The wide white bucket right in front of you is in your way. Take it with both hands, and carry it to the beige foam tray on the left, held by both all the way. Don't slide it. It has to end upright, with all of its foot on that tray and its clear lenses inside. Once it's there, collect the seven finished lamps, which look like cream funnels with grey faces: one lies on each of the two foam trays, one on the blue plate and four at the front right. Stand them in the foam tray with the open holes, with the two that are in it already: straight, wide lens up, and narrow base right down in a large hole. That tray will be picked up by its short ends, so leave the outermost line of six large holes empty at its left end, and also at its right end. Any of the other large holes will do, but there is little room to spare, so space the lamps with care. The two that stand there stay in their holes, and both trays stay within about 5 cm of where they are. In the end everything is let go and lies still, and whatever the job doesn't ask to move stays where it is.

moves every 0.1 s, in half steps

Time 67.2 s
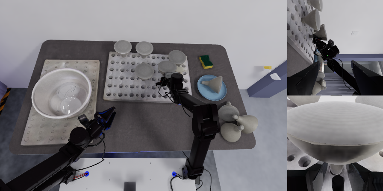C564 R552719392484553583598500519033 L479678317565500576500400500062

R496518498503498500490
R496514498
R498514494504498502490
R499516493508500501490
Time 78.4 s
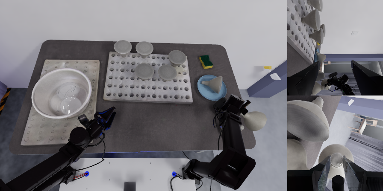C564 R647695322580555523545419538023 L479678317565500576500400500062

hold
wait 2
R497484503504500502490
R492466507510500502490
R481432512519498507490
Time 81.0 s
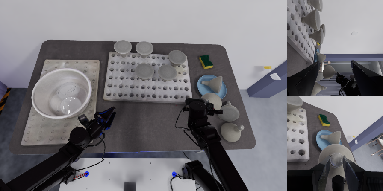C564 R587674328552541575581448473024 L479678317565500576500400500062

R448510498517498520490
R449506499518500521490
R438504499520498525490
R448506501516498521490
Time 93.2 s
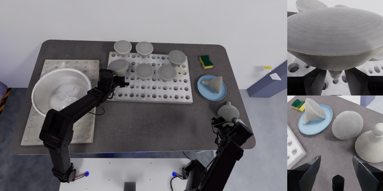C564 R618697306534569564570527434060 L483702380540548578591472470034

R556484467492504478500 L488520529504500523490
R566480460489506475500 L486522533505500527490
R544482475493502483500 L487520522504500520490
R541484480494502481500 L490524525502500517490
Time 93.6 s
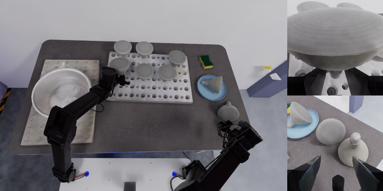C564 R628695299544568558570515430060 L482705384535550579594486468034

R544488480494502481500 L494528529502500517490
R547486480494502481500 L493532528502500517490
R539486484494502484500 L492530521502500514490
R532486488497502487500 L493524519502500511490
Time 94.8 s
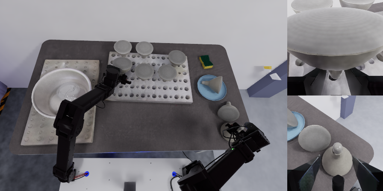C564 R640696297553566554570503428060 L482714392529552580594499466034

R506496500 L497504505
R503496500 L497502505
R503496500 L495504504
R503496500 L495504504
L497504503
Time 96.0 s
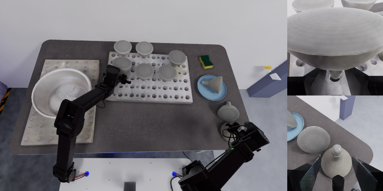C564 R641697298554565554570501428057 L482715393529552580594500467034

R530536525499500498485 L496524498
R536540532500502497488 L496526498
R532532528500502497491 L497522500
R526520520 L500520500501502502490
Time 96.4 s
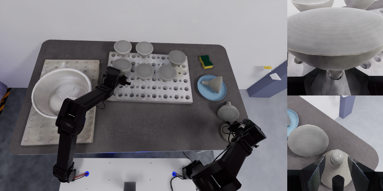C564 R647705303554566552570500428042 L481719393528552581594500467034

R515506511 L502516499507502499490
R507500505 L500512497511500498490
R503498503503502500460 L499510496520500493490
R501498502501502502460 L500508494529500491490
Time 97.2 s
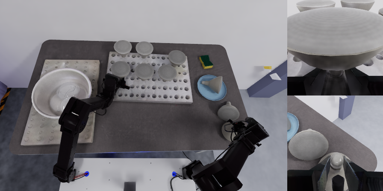C564 R648700304555566552569500428023 L481722392531532589594500467034

R503456500
R502466499
R500474500 L502502496
R501476502 L502502496
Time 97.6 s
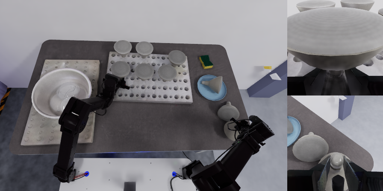C564 R648695303554566552569500427023 L481722392531532590594501467034

R501476502
R501476502
R501476502
R503476503
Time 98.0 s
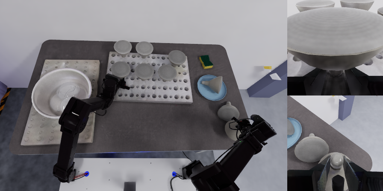C564 R648692303554566552569500427023 L481722392531532589594501467034

R503480503
R503484503
R501490502
R501490502
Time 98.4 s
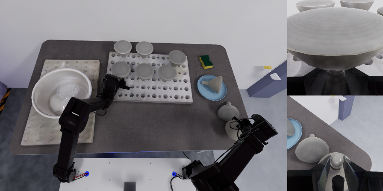C564 R648691303554566552569500427023 L481722392531532589594501467034

R503490503
R503490503
R501492502
R501496502
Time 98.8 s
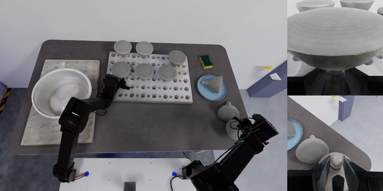C564 R648690304554566552569500428023 L481722392531532589594501467034

hold
hold
hold
hold
R487500506503500503490 L500500500500500500522
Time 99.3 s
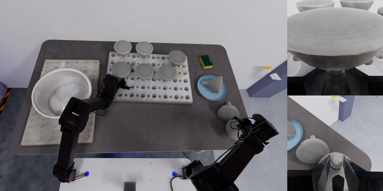C564 R648690304554565553569501428023 L481722392531532589594501467035

R471500512507498508490 L500500500500500500522
R446504521510496515490 L500500500500500500517
R429512525511496522490
R436514521511498522490 L500506500
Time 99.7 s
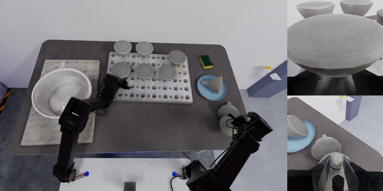C564 R638689308548565559571511430023 L481721392531531590594501467054

R438512520511498522490 L495502488
R432512522511498522490 L493498477
R429512522513496524490 L493492474
R429512522513498524490 L488484462
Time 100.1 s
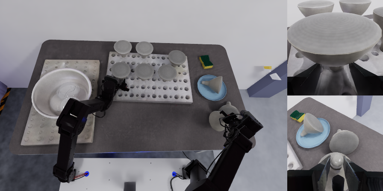C564 R626690313538565566571525434023 L480721387531532589594501466054

R428510524513498524490 L481480448
R430510524513498524490 L479478446
R432510522511498525490 L485474447496500490500
R430510524513498524490 L491474444494500481500
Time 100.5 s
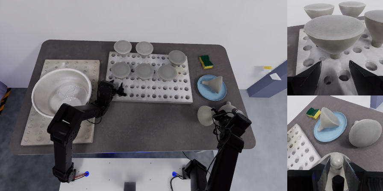C564 R612690319526563573569540440023 L476716377532532589594499467054

R435508523513500521490 L495474446492500478500
R435506523513500521490 L502478453490502474500
R435504525514500522490 L504478459488502471500
R437504526514500522490 L504482462488502471500
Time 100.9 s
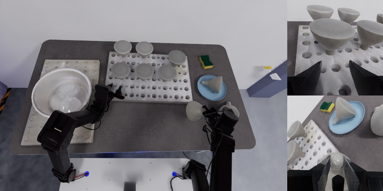C564 R597691324515559579565555447023 L476711368537531588593482467054

R437502526514500522490 L504482462488502471500
R435502525516502521490 L505484461486502472500
R437502526514502519490 L505482463486502472500
R440500526513502521490 L504482462486502472500
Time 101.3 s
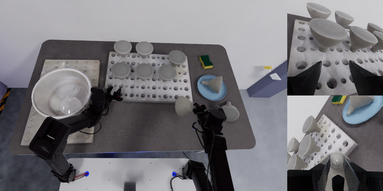C564 R584691329505554584558567454023 L476706361543530585588463469054

R439500527516500521490 L504484459486500472500
R439502524516500521490 L504484462486500472500
R438498523514502519490 L504482462486502472500
R436494521516502521490 L505480461488502471500
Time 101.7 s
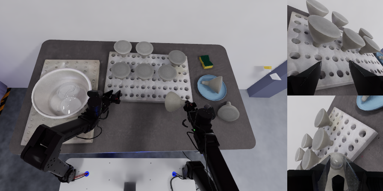C564 R570692334495546589550578462023 L477702354548528583580447472054

R438496520516502521490 L504482462486502472500
R437496516514502519490 L504480462488502471505
R435492514514502519490 L504480462488502471505
R438490512514502519490 L505480463486502472500
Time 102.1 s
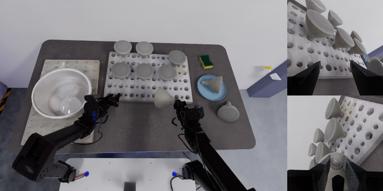C564 R556691337488538592541586470023 L477698347553524581568431475058

R438490509514502519490 L505478463488502471500
R436490506514502519490 L504480459488502471500
R437488504514502519490 L504480462488502474500
R438486502513502521490 L504476465489502472500
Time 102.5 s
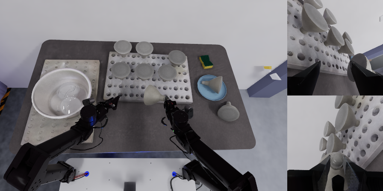C564 R541689338481529594532592478023 L478693340558519579555419480058

R436486497513502521490 L504478462488502471500
R438486496513502518490 L504480462486502472500
R439482495513502518490 L504476462488502471500
R438478493513502518490 L504478462488502471500
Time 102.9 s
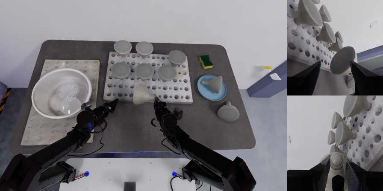C564 R527688337476520595523596485023 L478688333562514578539409485058

R440476492513502518490 L502482463488502474500
R440478492513502518490 L502478463489500472500
R438480490512502519490 L502476463488500471500
R440480489510502518490 L501478467486500472500
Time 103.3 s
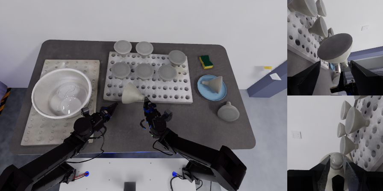C564 R513684335473511596513599493023 L479683325565507576522403491058

R448482490510502515490 L499480472489500475500
R459486493508504512490 L500488473488500481500
R469490495506504510490 L499490477490500482500
R476492494505502509490 L498494483491498487500
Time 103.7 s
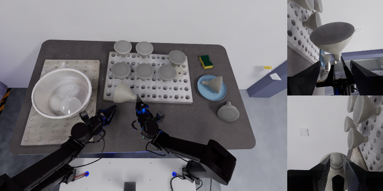C564 R504682334472504596506600498023 L480680320566503575509400496058

R482496495502502506490 L498496486494498490500
R488498495 L498498491496500493500
R490500498501502504490 L499500493496500495500
R490502498 L499496493498500494500
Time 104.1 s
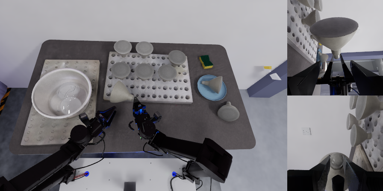C564 R501681333471501596503600500023 L480679318566501575504400498058

R489500496503502503490 L499496493498500494500
R488500495 L499498493495498494500
R489500496501502504490 L499496493498500494500
R495502497 L498500494
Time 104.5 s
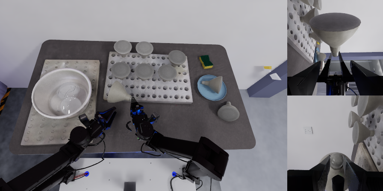C564 R498680333471499596500600501023 L480678317566500575500400499058

hold
R503504500
R503504500
R503506500
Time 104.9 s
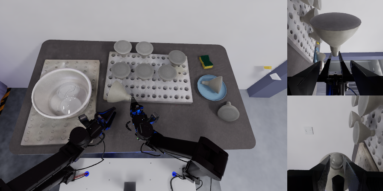C564 R498680333471499596500600501023 L480678317566499575500400499058

R502504499
R502504499
hold
hold
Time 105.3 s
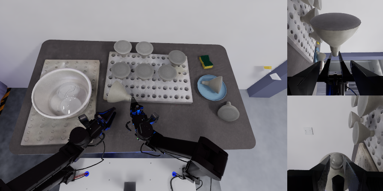C564 R498680333472499596500600501023 L480678317566500575500400500058

hold
L512500514
L524500527
L537492545502498499500
L543486555503496497500
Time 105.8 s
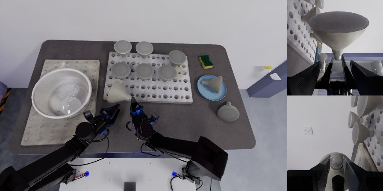C564 R498680333472499596500600501023 L485680323566502575501400502058

L531488542503496497500
L531488542504496499491
L541490552504496499491
L527492537504496499495
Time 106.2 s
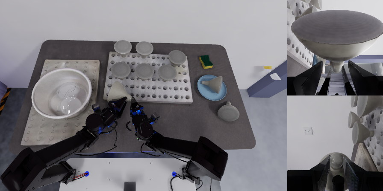C564 R498680333472499596500600501023 L492679331565502576501400501050

L515494524
L517490525
L513494518
L504496507
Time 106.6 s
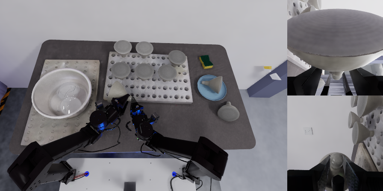C564 R498680333472499596500600501023 L495679335565501576501400501050

L500496503503500500460
L500496503503500500460
L500498503501500502466
L498498504501498502468
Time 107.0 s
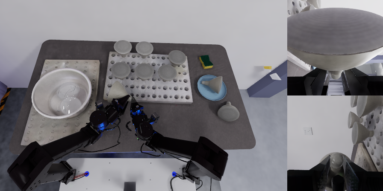C564 R498680333472499596500600501023 L495679334565501576501400501033

L498498504501498502468
L498498504501498502468
R499498498500500500529 L497498503
R499498498500500500529 L497498503
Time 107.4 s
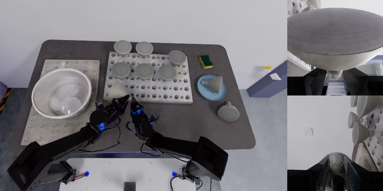C564 R498680333472499596499600501037 L495679335564502577502400501033

R499500498502500499523
R498506501500500497505 L503496497
R498506501 L503496497
R500504500 L503494497
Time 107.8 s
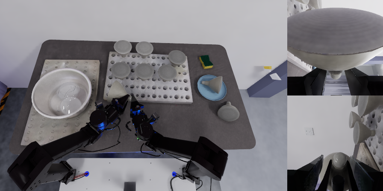C564 R498680333472498596498600501051 L495679335564502577502400501033

L502494499
R504504486 L502496499
R509502471
R535506464494504500500
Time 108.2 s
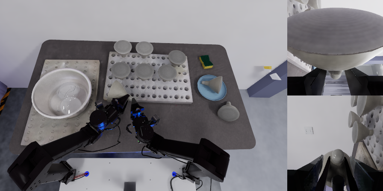C564 R500680329472499596500600501051 L495679335564501577502400500033

R559506464489506499500
R542508479489506499500
R542514503486506499510 L504502502501500502490
R557520522482506497510 L507504505504502505490
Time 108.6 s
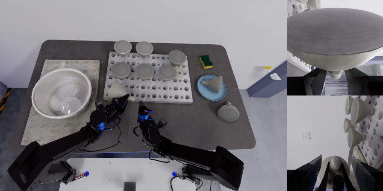C564 R510680327476506597500600494058 L495679336564501577502400500033

R563516527482508497505 L508506503504504507490
R559520525479506497507 L512512505508506515490
R562520528479506497507 L516516510510508520490
R565518531477508499500 L519522513510508523490
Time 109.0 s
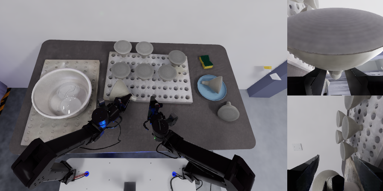C564 R523683333483519597502598482066 L498680337567502575510401494033

R536510519487504501500 L511516506506506516490
R536510519487502501507 L511518506507506517490
R552508526484504500507 L516520510510506520490
R566508533480508502500 L522524513511508525490
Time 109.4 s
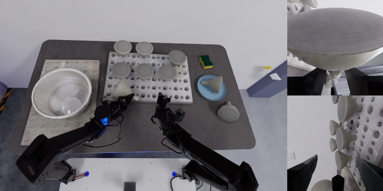C564 R533685338488528595502596472073 L501682339569505572520403488033

R537508518486504502500 L514518507507506517490
R537510515486504499506 L514520507507506517490
R553508520483506499506 L516522510508508522490
R568506526480510499500 L519524513511510525490
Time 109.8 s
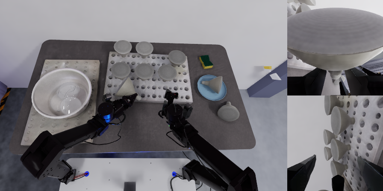C564 R543687342493538592501592462079 L504684341572509569530407481033

R539506514487504501500 L512518508507506517490
R540508513486504499505 L512520508507506517490
R557508516482508500505 L516522510508508522490
R572508519479510497500 L521526511511510525490
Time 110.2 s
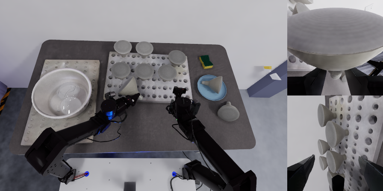C564 R554688345498548588499588452083 L507687342573513567539412473033

R540508510486504499500 L511520506507506517490
R539508505486504499500 L511520506507506517490
R558506508480508499500 L516520510511506522490
R573506510477510499500 L521524511511508525490
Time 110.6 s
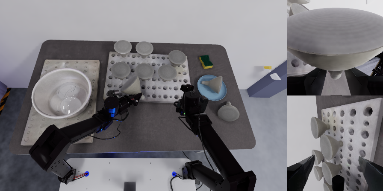C564 R565690347504558581497581442083 L510689345574517565548419466033

R571510505476510497506 L522528510511510528490
R571510499475510496506 L522528510511510528490
R568510499476510497500 L521528508511510525490
R570510495476510497500 L522528510512510526490
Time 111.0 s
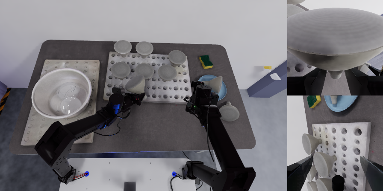C564 R579692347511570570493571430089 L514692347575523562558431457033

R571510491475510498500 L523528511511512528490
R567508492476510497500 L521526508511510525490
R566508487476510497500 L521528508511510525490
R569508485475512498500 L522530510511510528490
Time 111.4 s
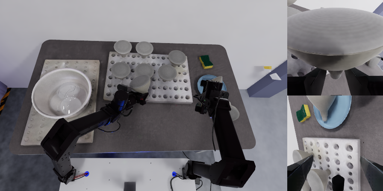C564 R593693345517580557488559420089 L518696349575530559564444447033

R566508484476512497500 L521526508511510528490
R565508480475510498500 L521528508512510526490
R571508478473512497500 L521530511512510526490
R567508479476512497500 L518528511510508526490
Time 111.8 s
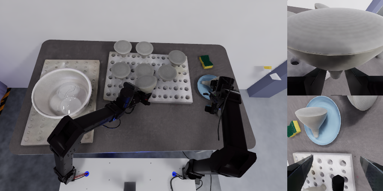C564 R606694342521588542482546413089 L523699351574536557567459439033

R565510477475512496500 L518528511510508526490
R572508476472512495500 L521528511512508526490
R570506476475512496500 L518530511511508525490
R568508475473512494500 L518530511511508528490
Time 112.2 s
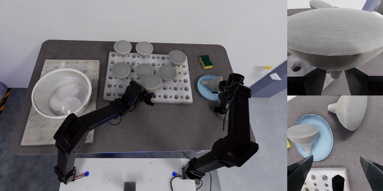C564 R619695339525593527477533408089 L527702354571542556568474432033

R571508475472514495500 L519530513511508528490
R568508475475514496500 L518528511511508525490
R560510474478512496500 L518536511508506522490
R549510481480508496500 L518538514507504520490
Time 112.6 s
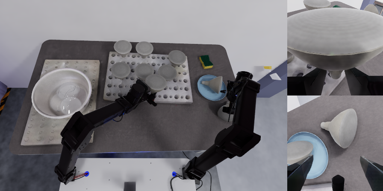C564 R631697336528595512471520407089 L531706357568547556567489427033

R544512483482508497500 L516538512505504517490
R534510484485508498500 L514532509503504513490
R529506485486506496500 L509526508502504511490
R519504488492504497500 L505520503501502507490
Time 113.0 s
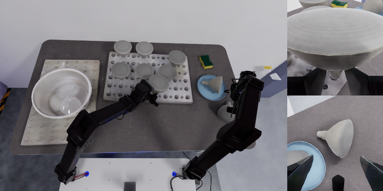C564 R636698334529596503468513406089 L533709359566550556566497425033

R513508491495504497500 L504522502
R510512494 L505522503498500504490
R512518495496502498500 L508522506
R512518495 L508520506
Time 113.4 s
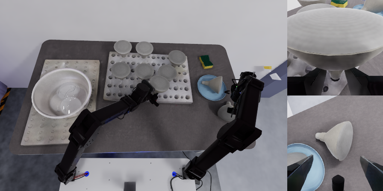C564 R637700334529596502468512406089 L534712360566551556565498424033

R512518495496502498500 L508524503500500503490
R510514496 L504522502
R507510496 L503512500
R507504496 L501506502
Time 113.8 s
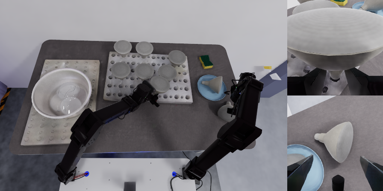C564 R638701334529596502468511406089 L535714360565552555565499424033

R506504495 L501506502
R506504495 L501506502
R505504496 L501506502
R506502498 L500506500
L502504499
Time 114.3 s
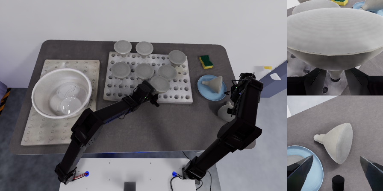C564 R639702333530596500467511406089 L535714360565552556565499424033

hold
hold
hold
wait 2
R503512500 L497510500
